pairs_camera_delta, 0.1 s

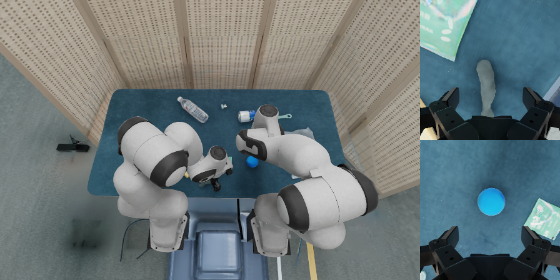R 225 40 1177, 1 47 88, -93 32 -16, 85. L 5 218 1233, -9 50 86, 42 80 -43, 85. Camera 1218, -1 -46 -89

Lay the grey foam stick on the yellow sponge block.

R: position x=+0 y=+4 z=+2 rotation rx=-0.2 ry=+0.2 rz=-0.1 grip=+1 | L: position x=+0 y=+0 z=+0 grip=+1
